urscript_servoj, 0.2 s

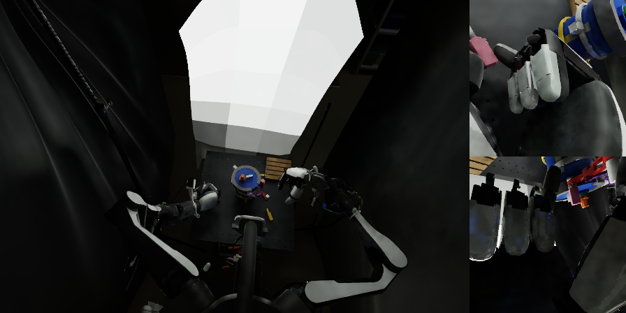R joints -1 -50 66 26 -33 -66, 413 -153 152, -44 75 -49, -90 -35 27, 64, tips 35 117 71, 40 28 77, 22 74 4, 36 74 -10, 49 73 -28. L joints 63 -51 57 16 -49 131, 451 212 52, 73 20 -65, 26 -96 1, 14, tips 24 -90 82, 24 -49 83, 23 -73 23, 40 -70 13, 57 -68 2. Camera -108 38 1168, 56 4 -83, 11 -99 3
servoj([-0.0226, -0.8641, 1.1574, 0.4498, -0.5756, -1.1517]) # right
rq_move(82) # right
set_thumb([0.035, 0.117, 0.071]) # right
set_index([0.040, 0.028, 0.077]) # right
set_middle([0.022, 0.074, 0.004]) # right
set_ring([0.036, 0.074, -0.010]) # right
set_little([0.049, 0.073, -0.028]) # right
servoj([1.0986, -0.8986, 1.0021, 0.2874, -0.8611, 2.2922]) # left
rq_move(218) # left
set_thumb([0.024, -0.090, 0.082]) # left
set_index([0.024, -0.049, 0.083]) # left
set_middle([0.023, -0.073, 0.023]) # left
set_ring([0.040, -0.070, 0.013]) # left
set_little([0.057, -0.068, 0.002]) # left

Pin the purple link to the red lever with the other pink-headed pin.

rq_move(66) # right
set_thumb([0.035, 0.116, 0.071]) # right
set_index([0.040, 0.029, 0.077]) # right
servoj([0.7551, -0.7279, 0.7890, 0.1947, -0.5310, 2.2549]) # left
rq_move(255) # left
